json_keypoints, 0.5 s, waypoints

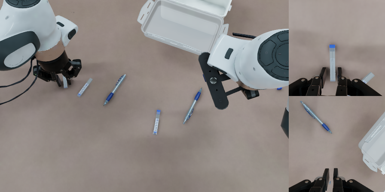R 371 -245 159, 44 -12 -89, 86 34 38, 13. L 422 234 13, -1 0 -100, 19 -98 0, 26. Camera 0 -3 799, 43 -1 -90, 0 -100 1
{"right": {"points": [318.3, -230.4, 265.8, 356.8, -250.5, 152.7, 384.8, -239.5, 165.0]}, "left": {"points": [423.2, 233.5, 133.0, 426.7, 211.2, 12.9, 417.8, 256.5, 13.0]}}

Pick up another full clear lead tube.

{"right": {"points": [318.1, -230.5, 265.8, 356.8, -250.6, 152.9, 384.4, -239.8, 165.0]}, "left": {"points": [421.6, 232.1, 132.5, 426.0, 210.8, 12.2, 416.8, 255.7, 12.7]}}
